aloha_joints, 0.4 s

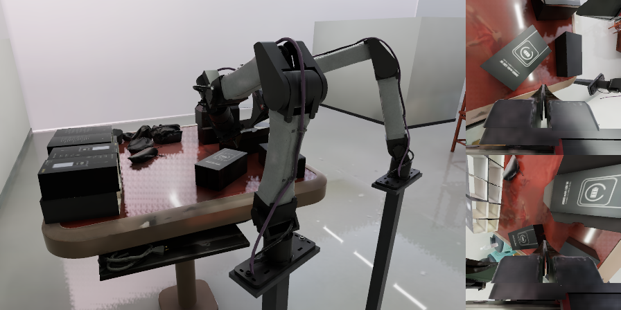R joints 28 107 87 -22 -2 40, 436 -46 159, 64 38 -67, -1 -87 -49, 0. L joints -13 80 57 -23 30 -8, 321 143 152, 47 -63 -62, -44 -77 45, 0. Camera -371 769 469, 70 -62 -36, -67 -74 -1
[-0.229, 1.394, 0.991, -0.394, 0.529, -0.135, 0.00, 0.490, 1.860, 1.518, -0.390, -0.029, 0.698, 0.00]

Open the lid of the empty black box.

[-0.599, 1.563, 1.272, -0.761, 0.093, -0.363, 0.00, 0.320, 1.920, 1.556, -0.712, 0.001, 0.814, 0.00]
